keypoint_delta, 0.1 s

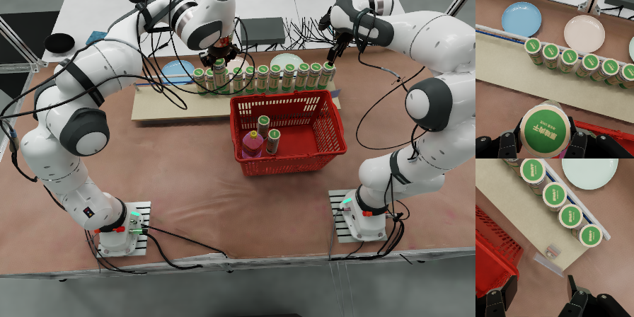R 392 819 857, 0 100 0, 66 0 75, 66. L -90 745 760, -10 96 27, 95 1 32, 54. Camera 1165, -2 90 44, 100 2 0

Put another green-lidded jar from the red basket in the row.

R500500500503500503497500496 L460500507474500479547502512
